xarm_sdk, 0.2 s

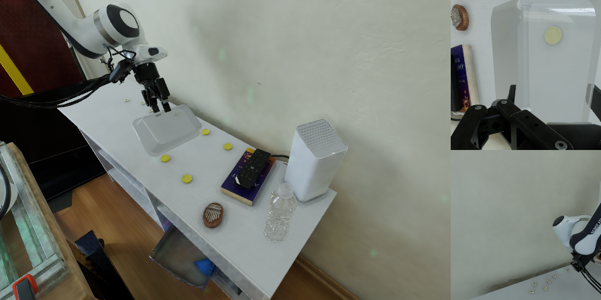R 491 40 131, -15 -58 -80, -8 82 -57, 78. Camera 191 -573 577, 50 51 -70, 70 -72 -3
arm.set_servo_cartesian([491.1, 39.6, 131.3, -144.5, -9.6, 178.6])
arm.set_gripper_position(754)

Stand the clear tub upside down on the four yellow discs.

arm.set_servo_cartesian([513.0, -25.0, 102.9, -124.0, -2.8, 179.0])
arm.set_gripper_position(367)
